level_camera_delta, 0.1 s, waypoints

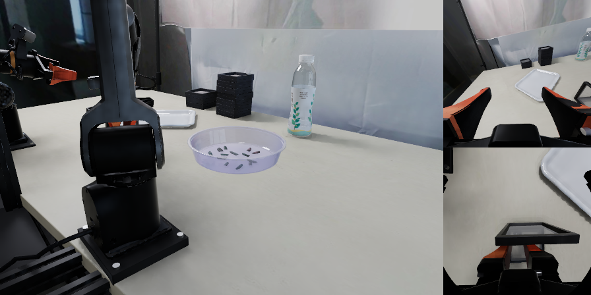R -251 246 747, -19 96 20, 71 0 70, 25. L -444 112 895, 63 21 74, 72 17 -67, 100. Camera 289, 0 36 93, 100 0 0

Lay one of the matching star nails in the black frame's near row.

R547465476494525500513 L500500500
